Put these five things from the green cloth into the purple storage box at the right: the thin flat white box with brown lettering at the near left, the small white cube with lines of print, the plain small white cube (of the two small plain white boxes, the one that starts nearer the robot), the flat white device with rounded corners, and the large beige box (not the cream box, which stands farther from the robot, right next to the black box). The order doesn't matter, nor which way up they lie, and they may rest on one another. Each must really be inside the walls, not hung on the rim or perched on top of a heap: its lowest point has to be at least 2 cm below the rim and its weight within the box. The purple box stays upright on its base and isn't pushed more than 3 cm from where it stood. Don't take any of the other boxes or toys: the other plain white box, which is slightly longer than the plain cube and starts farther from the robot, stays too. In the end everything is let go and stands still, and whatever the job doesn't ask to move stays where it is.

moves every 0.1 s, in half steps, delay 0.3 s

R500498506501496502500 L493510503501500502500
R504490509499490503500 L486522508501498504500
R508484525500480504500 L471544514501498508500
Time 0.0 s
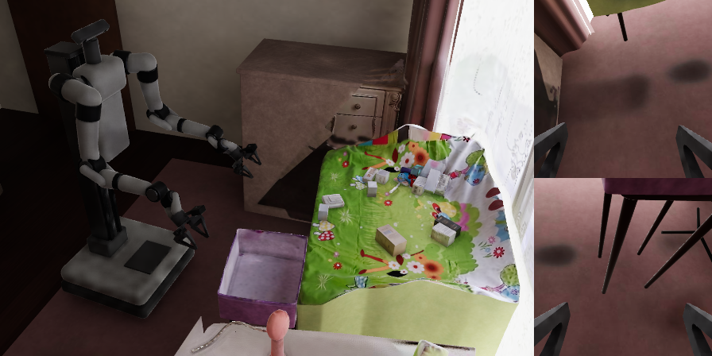C534 R441814609566564462465482408090e333763660 L489819735572567483461518410090e377764771

R511480537499472507500 L458562519503498512500
R511474549498460512500 L441588530504496516500
R512470556497452514500 L435596533505496517500
R515460554494450513500 L426600536506496519500
R515458554494448513500 L424596537505496517500e465514495
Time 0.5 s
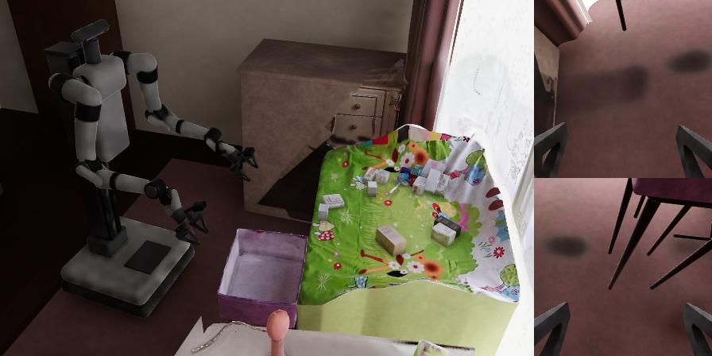C534 R441813618568569476485482403090e331760655 L482828738568572484461517409090e374765771

R512460558495448515494 L418594537505498517500e461514494
R513460553493450516494 L410594534504496520500
R515458554494448513500 L412590533503496518500
R516458556494448513500 L415588536505496517500
R517458552494448513500 L409582537505496517500
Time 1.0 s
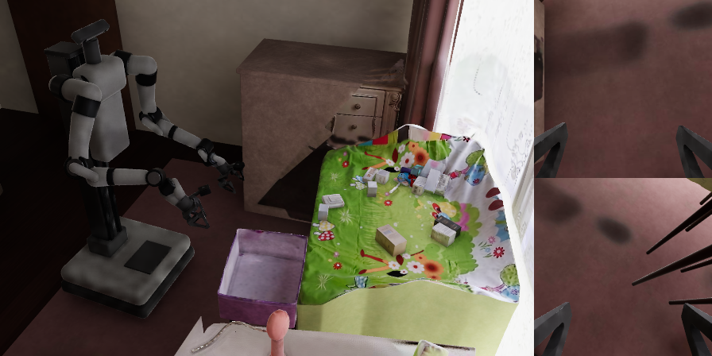C534 R444807635562578507533482407084e331750642 L463852746556582489460515410090e367767771

R516460556494448513500 L402576535503496518500
R517458553494448513500 L398572537503496518500
R517458558496448512500 L397574538506496519500
R520456559496450512494 L395568538505496517500
R521456567496448512494 L395562538505496517500
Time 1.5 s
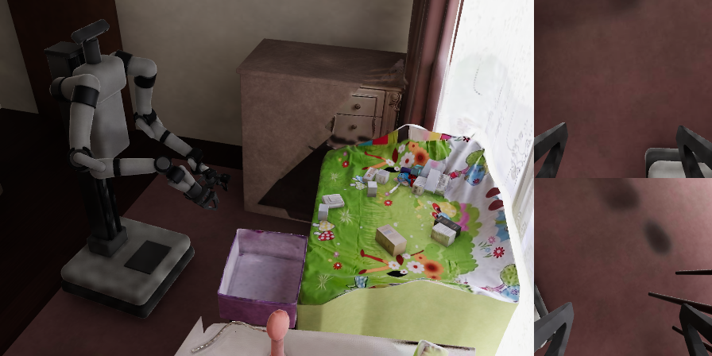C534 R445800652541586531574488434084e339736634 L441871753543590493460512409090e360769772

R521458567496446512500 L390558538505496517500
R518458566496448512500 L387556539505496517500
R518458566491448506500 L387554539505498517500
R519460568487448499500 L385554542507498519500
R516462567483448494500 L385544540505498517500
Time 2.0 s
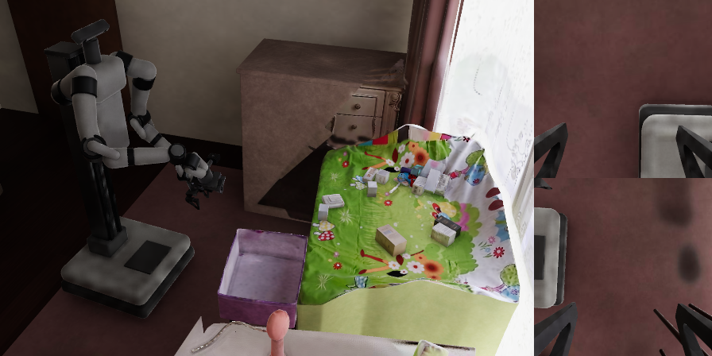C534 R447792667512590542597499475078e352727636 L416886761529596497460509409090e353770773

R516464567479448491500 L383534536505496517500
R515462565479450491500 L376532535505496517500
R515462565481450490500 L378532539505498517500
R517464562481448490500 L376530541505498517500
R515466563479448491500e546452540 L376524541507496519500
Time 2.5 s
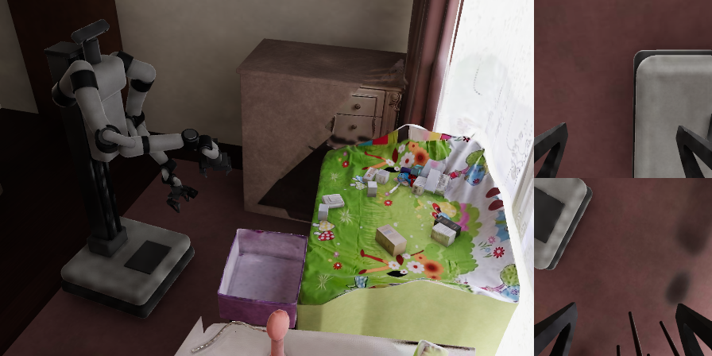C534 R450785683498595530598495521078e364720642 L388896769514599502460507409090e346771774

R515464565478450489500e548446543 L378516539505498517500
R520456565480450487500 L379512536505498517500
R522460560482454488500 L386510533504498516500
R514470555482458492500 L400508530505498513500
R508480540485468495500e527460541 L425506524504498509500
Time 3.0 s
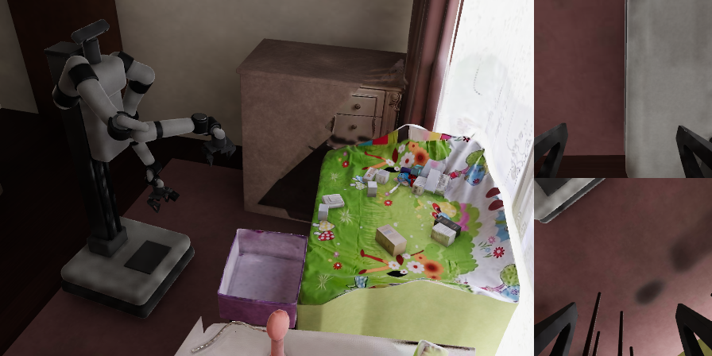C534 R452778698497599512578495563078e374712651 L359902777499600506460505408090e340770775

R506480532490476496500e522458534 L443504519503498507500
R509480518494488496500 L471502508
R507486508 L487500501
R501496504 L496500500
L492500501
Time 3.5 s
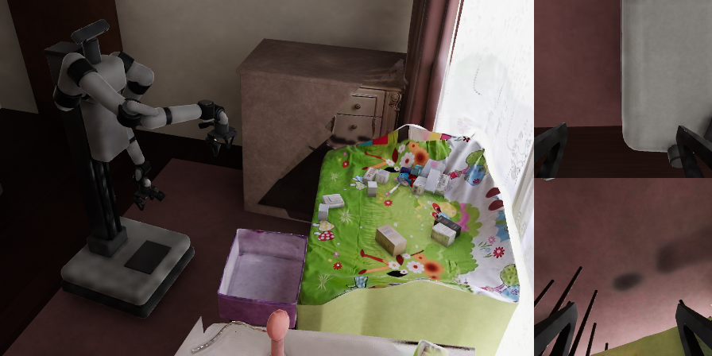C534 R454774707499600501560500580078e380706659 L343903782491599509460504408090e336770775

R501496502 L492500501
R501496504 L492500501
R501496504 L492500501
R501496502 L494500500
R503496501 L496500500
R503496501
R501496502
R501494504
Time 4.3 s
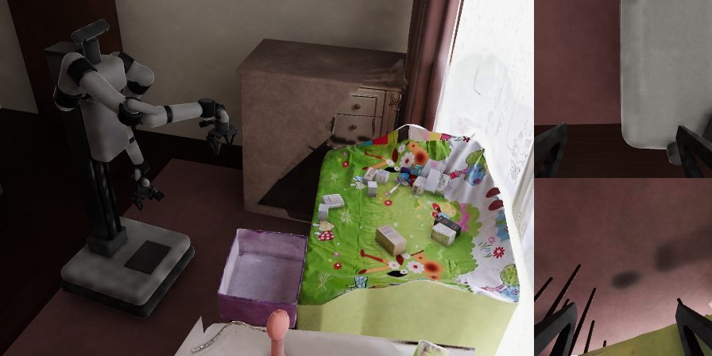C534 R454774707499600501560500580078e380705660 L342903782491599509461504408090e336770775

R501496502
R503496501
R503496501
R501496502
R501496504
R501496502
R501496502
R503496501
R503496501
R501494504
R501494504
R503494501
R503496501
R503496501 B505501501
R501494504 B510502501
R501494502 B514503500
R503494501 B518504500
R503496501 B519504500
R501496504 B519504500
R501494504 B519504500
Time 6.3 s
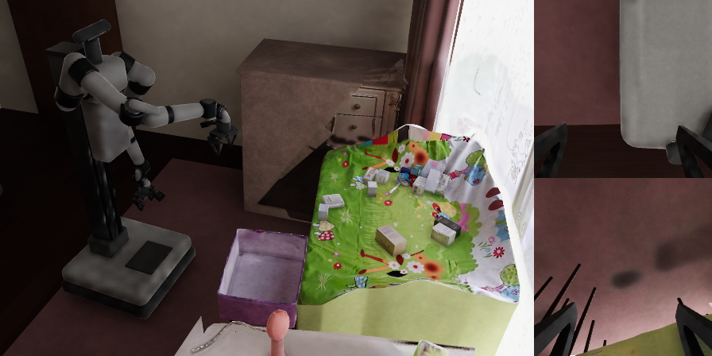C534 R457774706499600501560500580078e383705659 L344903782491599508461504408090e338770774

R501494502 B519504500
R503496501 B519505500
R503496501 B519505500
R501494502 B519505500
R501494504 B519505500
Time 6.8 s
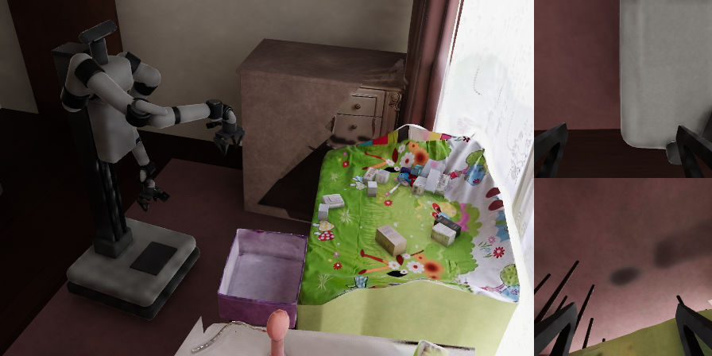C534 R463774705499600501560500580078e389705658 L350903780491599508461504408090e345770773

R503496501 B519505500
R503496501 B519504500
R501494504 B519504500
R501494504 B519504500
R503496501 B519505500
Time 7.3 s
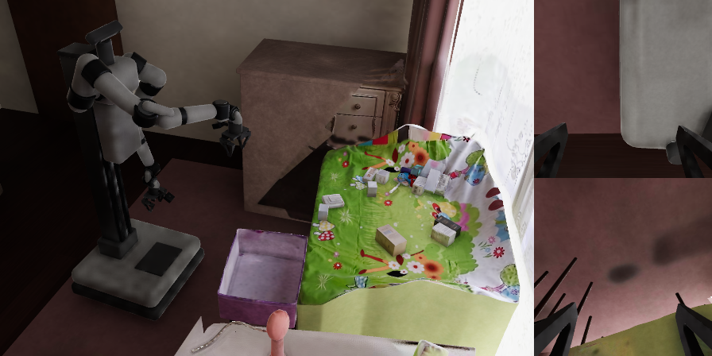C534 R469774703499600501560500580078e395705656 L356903779491599508461504408090e351770771

R503496501 B519505500
R501494504 B519505500
R501494504 B519505500
R501496502 B519505500
R503496501 B519504500
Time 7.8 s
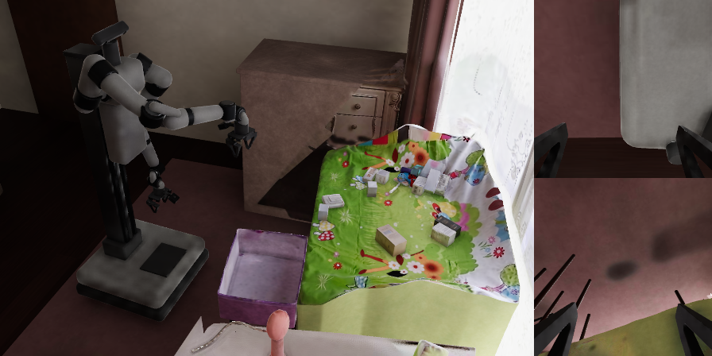C534 R475774702499600501560500580078e401705655 L362903777491599508461504408090e357770770

R503496501 B519504500
R501496502 B519504500
R501494504 B519505500
R503496501 B519505500
R503496501 B519505500
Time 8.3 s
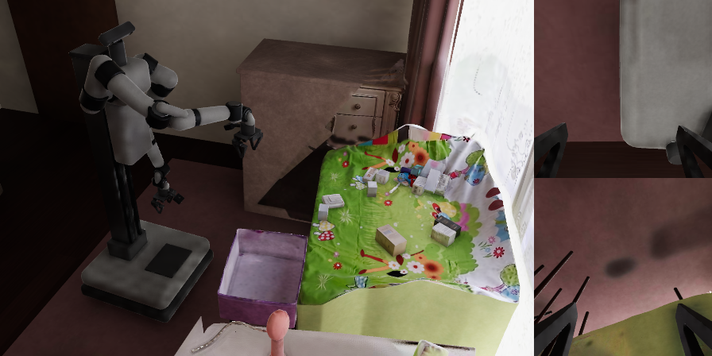C534 R481774700499600501560500580078e407705654 L369903776491599508461504408090e363770769

R501496504 B519505500
R501494504 B519504500
R501494504 B519504500
R501496502 B519504500
R503496501 B519505500
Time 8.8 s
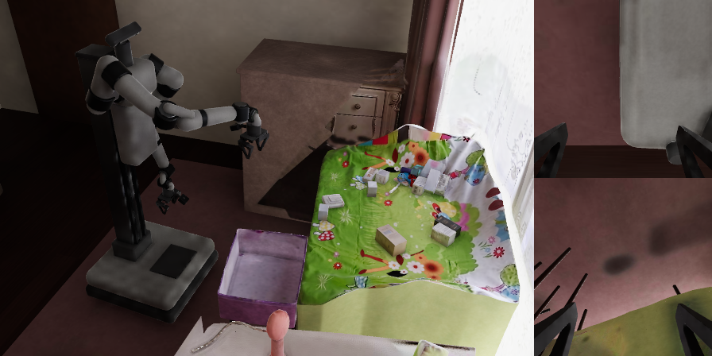C534 R488774699499600501560500580078e413705652 L375903775491599508461504408090e369770767

R503496501 B519505500
R501496504 B519505500
R501494504 B519505500
R501494502 B519505500
R503496501 B519504500
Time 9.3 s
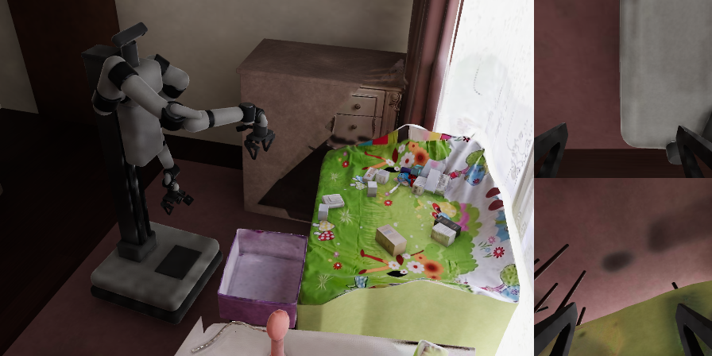C534 R494774698499600501560500580078e420705651 L381903773491599508461504408090e376770766

R503496501 B520504500
R501496504 B519504500
R501494504 B519505500
R501496504 B519505500
R503496501 B519505500
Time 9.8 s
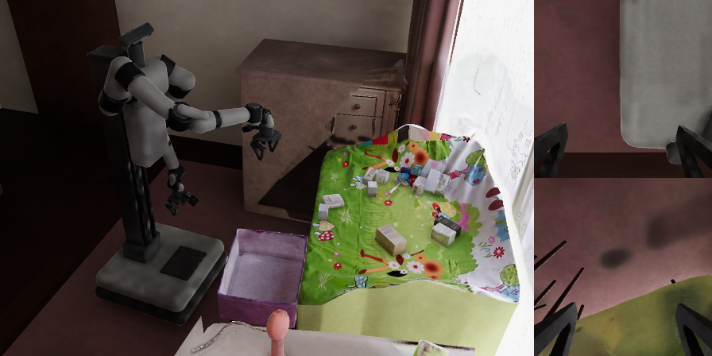C534 R500774696499600501560500580078e426705649 L387903772491599508461504408090e382770765

R503496501 B519505500
R501494504 B519505500
R501494504 B519504500
R501494504 B519504500
R503496501 B519504500
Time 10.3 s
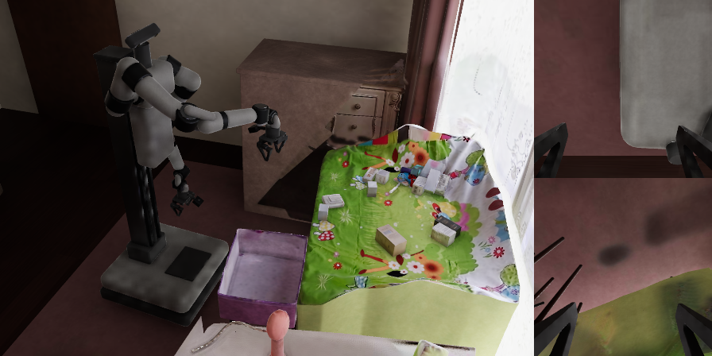C534 R506774695499600501560500580078e432705648 L394903771491599508461504408090e388770763

R503496501 B519505500
R501494504 B519505500
R501494504 B519505500
R503496501 B519505500
R503496501 B519504500
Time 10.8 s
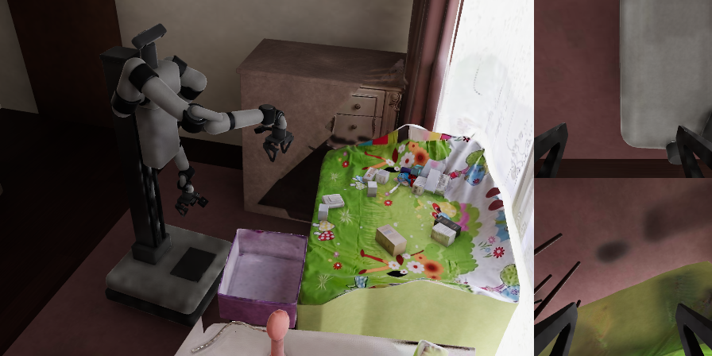C534 R512774694499600501560500580078e438705647 L400903769491599508461504408090e394770762

R501494504 B520504500
R501494504 B519504500
R501496502 B519505500
R503496501 B519505500
R503496501 B519505500
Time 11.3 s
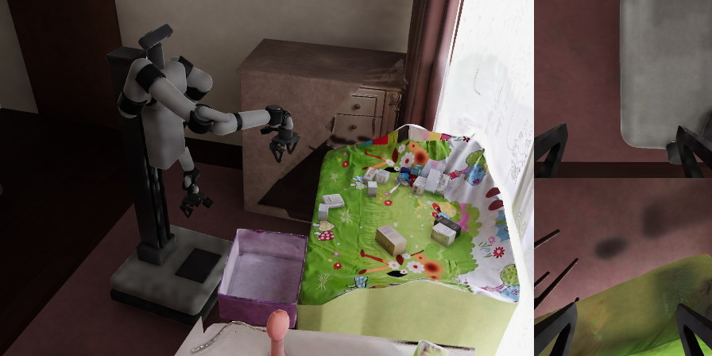C534 R519774692499600501560500580078e445705645 L406903768491599508461504408090e400770761

R501494502 B519505500
R501494504 B519505500
R503496501 B519505500
R503496501 B519504500
R501494504 B519504500
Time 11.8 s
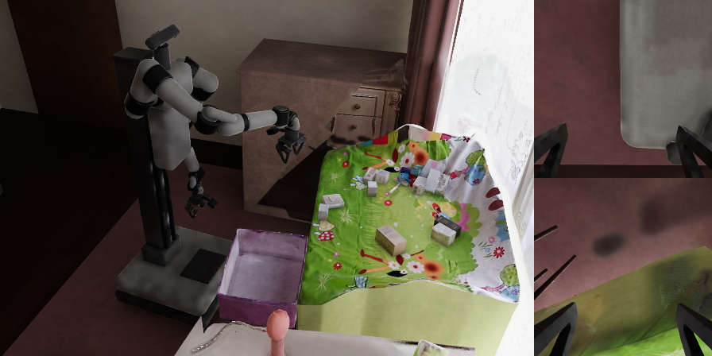C534 R525774691499600501560500580078e451705644 L412903767491599508461504408090e407770759

R501496504 B519504500
R501496502 B519505500
R501496502 B519505500
R503496501 B520505500
R503496501 B520505500
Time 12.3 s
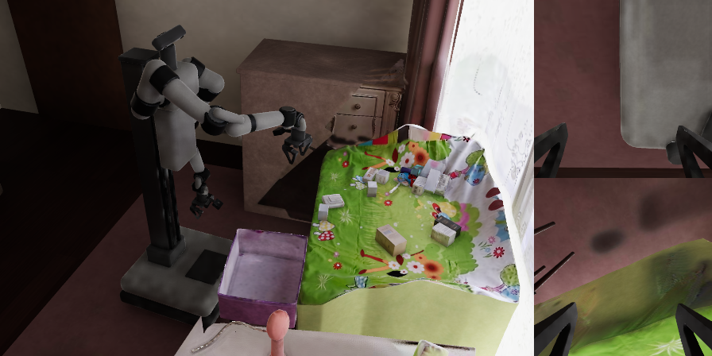C534 R531774690499600501560500580078e457705643 L418903765491599508461504408090e413770758

R501496502 B519504500
R501494504 B519504500
R503496501 B519504500
R503496501 B519505500
R501494504 B519505500
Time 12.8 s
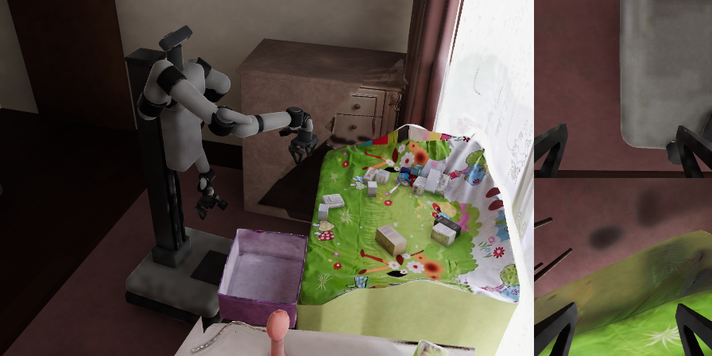C534 R537774688499600501560500580078e463705641 L425903764491599508461504408090e419770756

R501494504 B519505500
R503496501 B519505500
R503496501 B519505500
R501494504 B519504500
R501494504 B519504500
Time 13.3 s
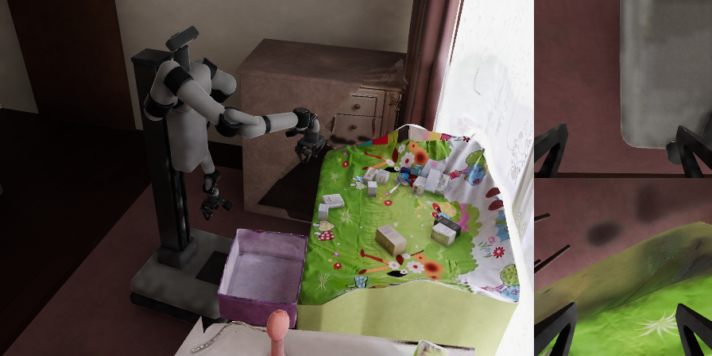C534 R544774687499600501560500580078e469705640 L431903763491599508461504408090e425770755

R503496501 B519504500
R503496501 B519505500
R501494504 B519505500
R501494504 B519505500
R501496502 B519505500
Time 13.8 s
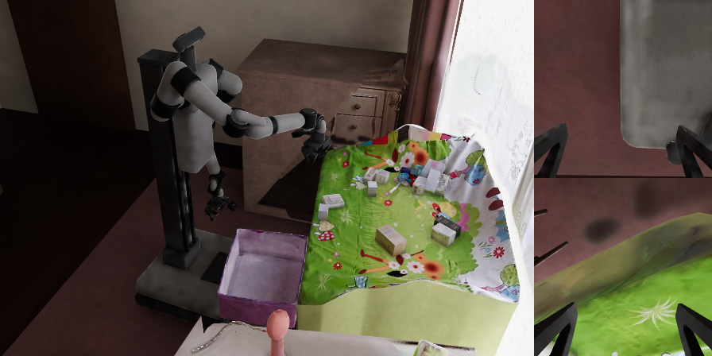C534 R550774686499600501560500580078e476705639 L437903761491599508461504408090e431770754

R503496501 B519504500
R503496501 B519504500
R501496504 B519504500
R501494504 B519505500
R501494504 B519505500
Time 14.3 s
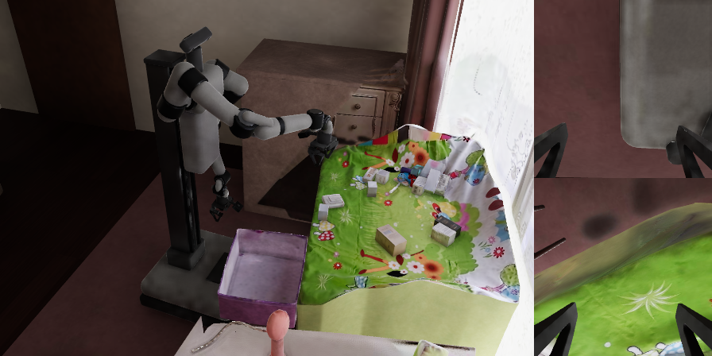C534 R556774684499600501560500580078e482705637 L443903760491599508461504408090e438770752

R503496501 B519505500
R503496501 B519505500
R501494504 B519505500
R501494504 B519505500
R503496501 B520504500
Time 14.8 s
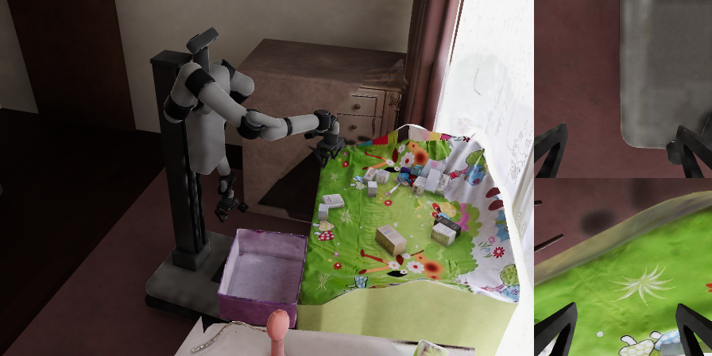C534 R562774683499600501560500580078e488705636 L449903758491599508461504408090e444770751

R503496501 B520504500
R501494504 B520504500
R501496504 B519505500
R503496501 B519505500
R501496502 B519505500
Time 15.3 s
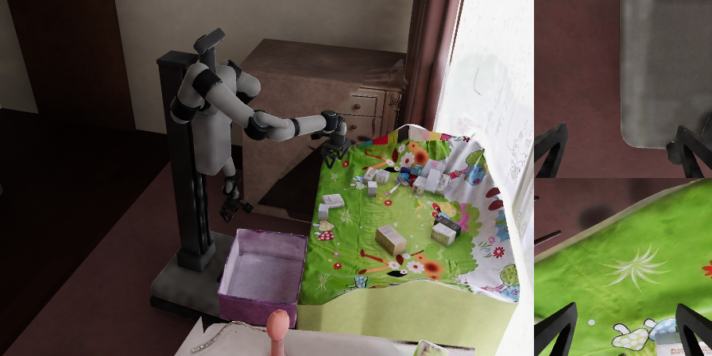C534 R569774681499600501560500580078e494705635 L456903757491599508461504408090e450770750

R501496504 B519505500
R501496502 B519504500
R503496501 B519504500
R503496501 B519504500
R501494504 B519505500
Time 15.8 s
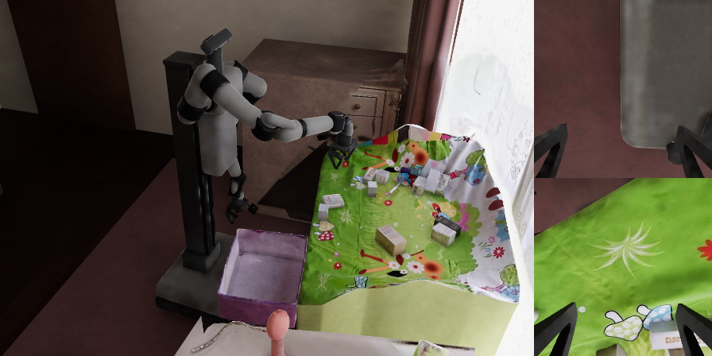C534 R575774680499600501560500580078e501705633 L462903756491599508461504408090e456770748

R501496504 B519505500
R503496501 B519505501
R503496501 B519505500
R501494504 B519505500
R501494504 B519505500
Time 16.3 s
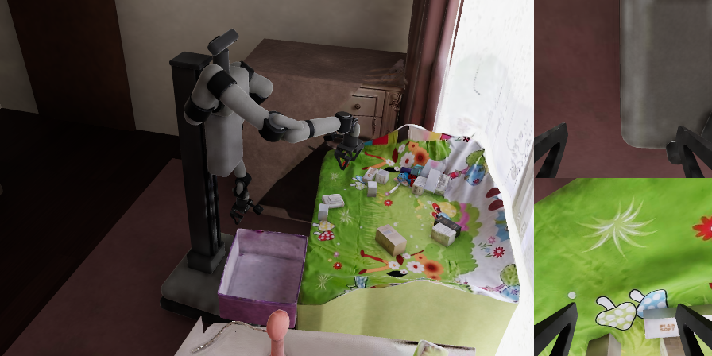C534 R581774679499600501560500580078e507705632 L468903754491599508461504408090e463770747

R501496504 B519504500
R503496501 B519504500
R503496501 B519504500
R501494504 B519505500
R501496504 B519505500
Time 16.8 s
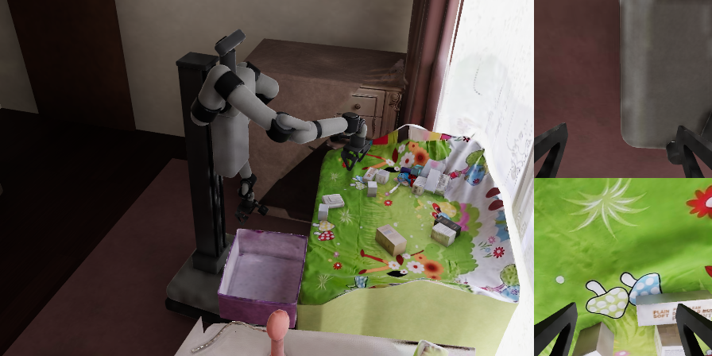C534 R587774678499600501560500580078e513705631 L474903753491599508461504408090e469770746

R501496504 B519505500
R501494504 B519505500
R503494503 B519504500
R503496501 B519504500
R501496504 B519504500
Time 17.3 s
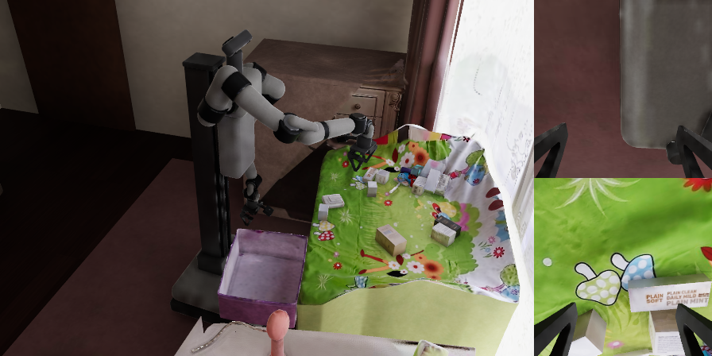C534 R593774676499600501560500580078e519705629 L481903752491599508461504408090e475770744

R501494502 B519505500
R503494501 B519505500
R503496501 B519505500
R503496501 B519505500
R501496502 B519504500
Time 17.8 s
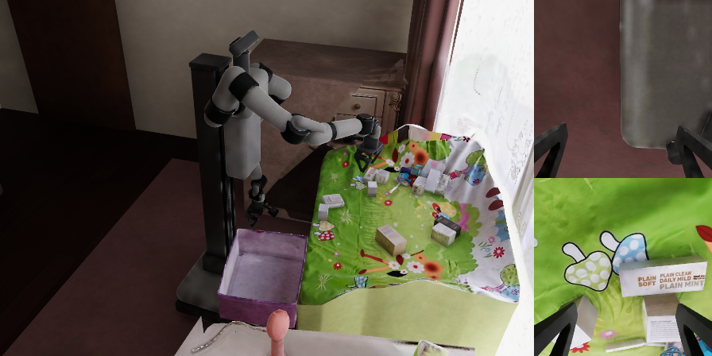C534 R600774675499600501560500580078e525705628 L487903750491599508461504408090e481770743

R501494502 B519504500
R503496501 B519504500
R503496501 B519505500
R501496502 B519505500
R501496502 B519505500
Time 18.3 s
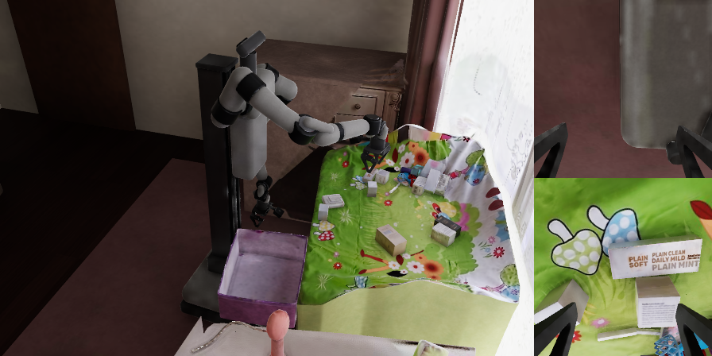C534 R606774674499600500560500580078e532705626 L493903749491599508461504408090e487770742

B519505500
B519505500
B519505500
B519504500
B519504500
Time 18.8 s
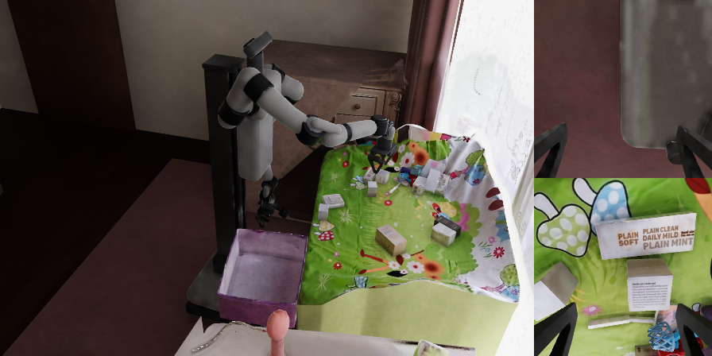C534 R612774672499600500560500580078e538705625 L499903748491599508461504408090e494770740

B520504500
B520505500
B520505500
B519505500
B519505500
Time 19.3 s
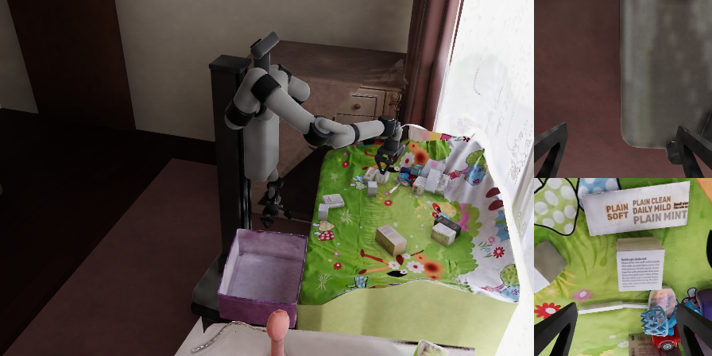C534 R618774671499600500559500580078e544705624 L505903746491599508461504408090e500770739

B514504500
B509503500
B505502500
hold
hold
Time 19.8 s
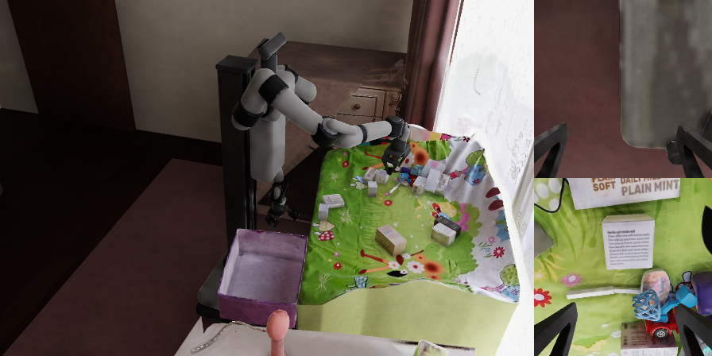C534 R624774670499600500559500580078e549705623 L511903745491599508461504408090e505770738

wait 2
R490504508500498500500
R481510516
R467518524500496500500
R458522525502494499500
R464534519e493496494
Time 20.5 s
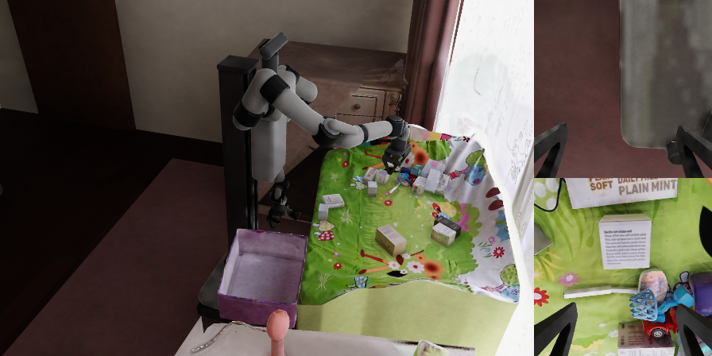C534 R623774672500600500558501582078e550705622 L511903745491599508461504408090e506770738

R477544512e499500503
R493546499
R504544499
R501542502
R496536501
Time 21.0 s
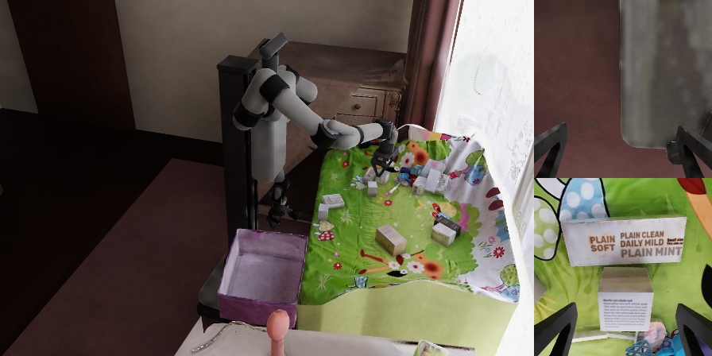C534 R616782677500600500555500584078e549706621 L511903745491599508461504408090e506770738

R497518503501498502467
R498508501501498502467
R498504501500500500481
R499504498
R499506496
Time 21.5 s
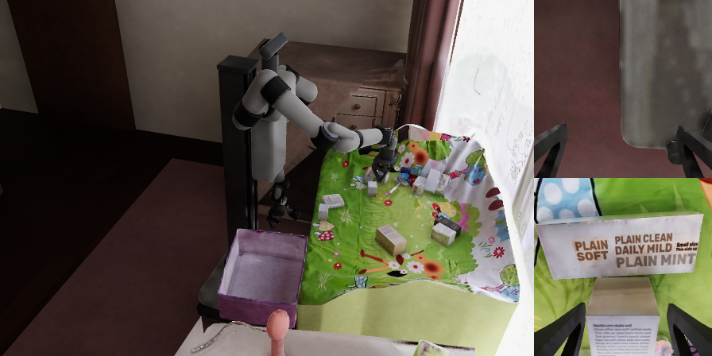C534 R616788677500600500555500584044e549708623 L511903745491599508461504408090e506770738

R499506498
R499504498
R499504498
R499504498500500500479
R499504498500500500479
R499504498500500500488
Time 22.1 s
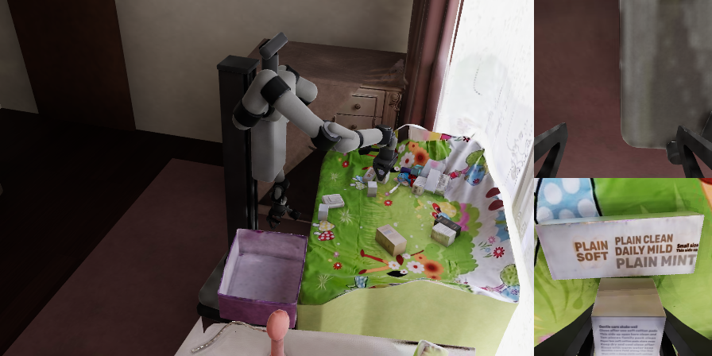C534 R616788677500600500555500583043e549708623 L511903745491599508461504408090e506770738

R499504498500502500488
R499504498500502500488
R499504498
R499504498
R499504498
